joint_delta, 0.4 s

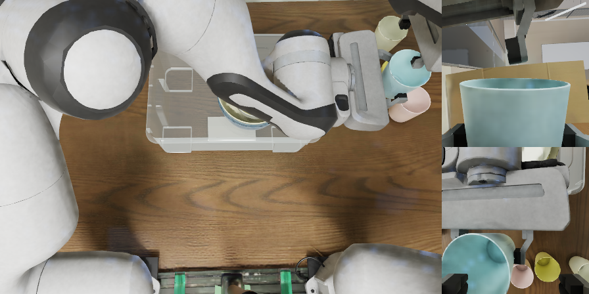R joints -11 -14 3 -138 -1 118 -55, 427 -317 318, -12 -1 -99, 99 3 -12, 77. L joints 2 41 -53 -117 -121 136 -140, 386 -314 254, 4 -100 0, -100 -4 -6, 68. Camera 30 38 891, 32 -1 -95, 0 -100 1

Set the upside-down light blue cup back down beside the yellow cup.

R501388486430514513474501 L451461559494485462886495
